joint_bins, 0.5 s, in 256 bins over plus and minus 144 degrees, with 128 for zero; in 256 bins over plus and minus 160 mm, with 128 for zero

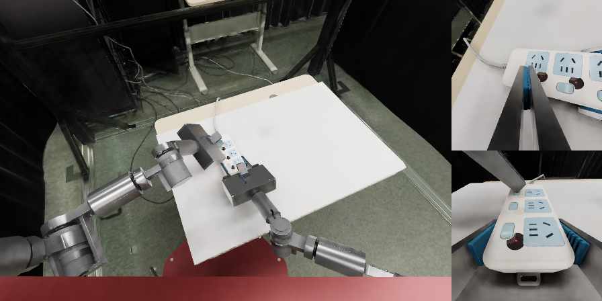R joints 111 -94 18 59 -54 -38 -89, 429 -28 16, 83 36 -43, 39 -92 0, 69. L joints -108 -99 146 -77 7 53 -5, 495 22 45, 55 -42 -72, -76 -61 -23, 0. Torso joints 48. Base. Camera 62 0 687, 53 0 -85, 0 -100 0

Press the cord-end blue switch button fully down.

128 128 128 128 128 128 128 185 127 129 129 125 125 131 130 0 128 128 128 128
